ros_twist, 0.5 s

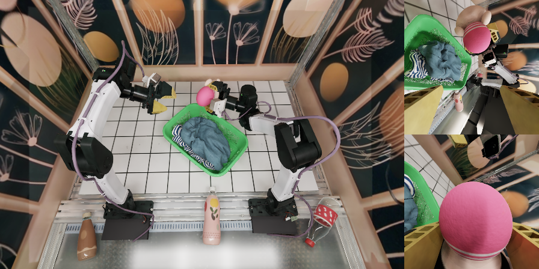R 434 -36 238, 42 91 -4, 40 -14 90, 82. L 346 118 301, 4 -86 -50, -8 -50 86, 93. Camera -111 -2 849, 50 -1 -87, -2 -100 0

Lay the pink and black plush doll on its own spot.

right_twist: {linear: {x: -0.056, y: 0.043, z: -0.011}, angular: {x: -0.04, y: -0.43, z: 0.26}}
right_gripper: {position: 0.041}
left_twist: {linear: {x: 0.012, y: -0.012, z: 0.007}, angular: {x: -0.01, y: -0.05, z: -0.02}}
left_gripper: {position: 0.093}
